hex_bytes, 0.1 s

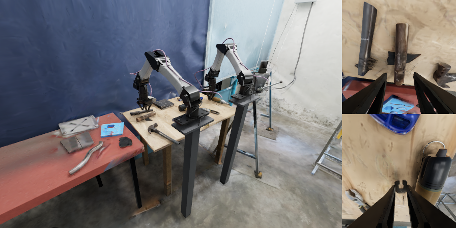R 367 604 1337, 0 100 0, 75 0 66, 22. L -198 565 1049, -1 100 0, 74 1 -67, 52. Camera 646, 0 50 87, 100 0 0

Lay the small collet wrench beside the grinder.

8007FD825800800800FFF8058048198038008136C6
